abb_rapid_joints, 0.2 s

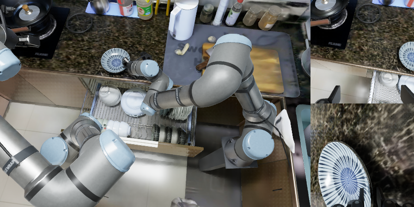R joints -25 -129 -105 5 76 105, 495 159 39, 48 46 -74, -53 -52 -67, 22. L joints -44 -53 -110 -85 71 41, 372 489 415, 47 2 -88, 2 -100 -1, 88. Camera -141 21 1050, 37 -2 -93, -4 -100 1
T_ROB_R: MoveAbsJ [-25.3,-128.9,-105.4,4.7,76.3,105.4], vmax, fine, tool0;
T_ROB_R: g_MoveTo 21.9;
T_ROB_L: MoveAbsJ [-44.2,-53.1,-110.4,-85.3,71.1,40.7], vmax, fine, tool0;
T_ROB_L: g_MoveTo 87.6;

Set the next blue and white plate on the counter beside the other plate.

T_ROB_R: MoveAbsJ [-22.6,-121.1,-111.5,-1.1,73.9,106.9], vmax, fine, tool0;
T_ROB_R: g_MoveTo 17.0;
